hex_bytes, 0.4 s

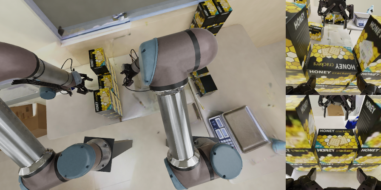R -184 904 395, -63 77 -13, -20 0 98, 88. L -399 906 351, 71 70 4, 18 -13 -97, 88. Camera 1175, -4 96 29, 100 4 0

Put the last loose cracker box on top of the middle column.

7FC7F671880080080000089880A79D82C789843000
